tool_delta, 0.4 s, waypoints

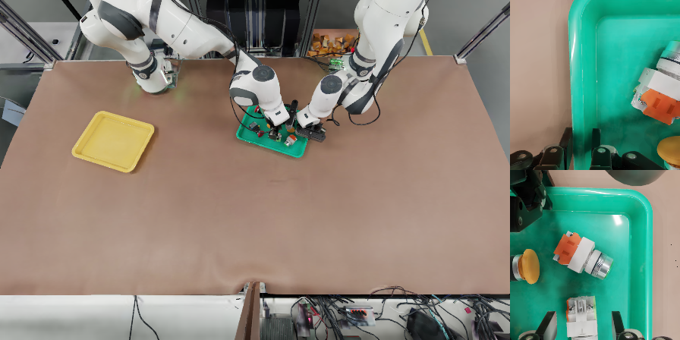R 90 870 492, 21 98 -7, -29 -1 -96, 47. L 237 912 501, -1 100 0, -94 -1 35, 16. Camera 939, -2 94 34, 100 2 0

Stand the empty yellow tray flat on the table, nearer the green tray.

R446515410503498518499 L494499501500499501485
